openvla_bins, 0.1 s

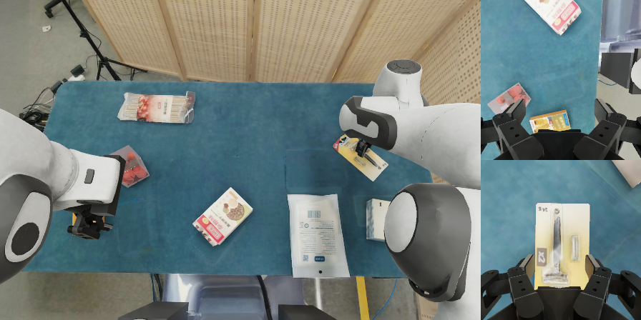R 424 -44 858, 17 52 84, -73 64 -25, 63. L -266 90 532, 1 37 93, -2 93 -37, 85. Camera 847, 0 -37 -93

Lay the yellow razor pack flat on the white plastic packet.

128 128 128 129 127 128 188 128 128 128 128 128 128 255
